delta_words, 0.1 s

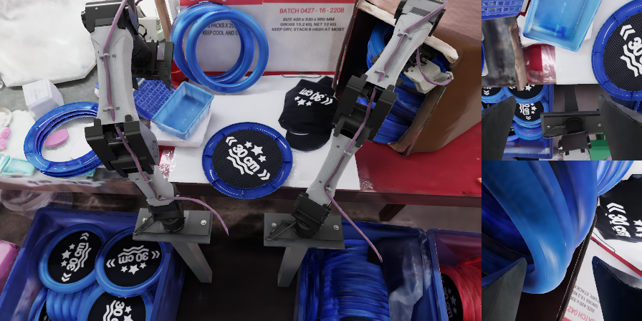R 403 601 699, 26 92 30, -80 38 -46, 69. L -254 561 598, 4 90 43, 100 -1 -8, 87. Camera 872, -3 84 53, 100 4 0

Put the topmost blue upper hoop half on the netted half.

R right 0 tipaway 0 close 1
